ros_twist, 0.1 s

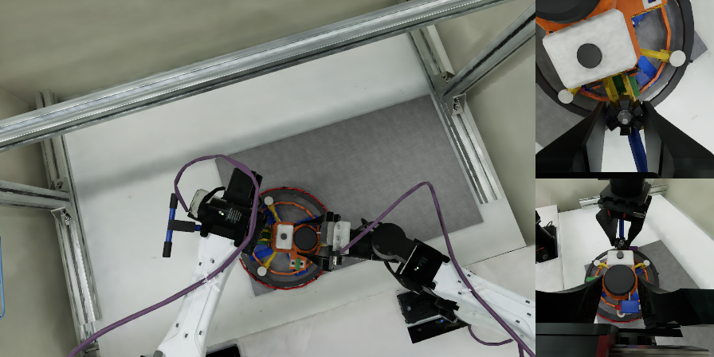R 231 -13 151, 38 89 -27, 92 -38 3, 62. L 273 88 129, 1 -1 -100, -76 65 -1, 39. Camera 233 70 956, 18 -5 -98, -28 -96 0

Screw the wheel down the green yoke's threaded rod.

right_twist: {linear: {x: 0.000, y: 0.000, z: 0.000}, angular: {x: 0.00, y: 0.00, z: 0.00}}
right_gripper: {position: 0.021}
left_twist: {linear: {x: 0.000, y: 0.000, z: 0.000}, angular: {x: 0.06, y: -0.01, z: -1.26}}
left_gripper: {position: 0.000}
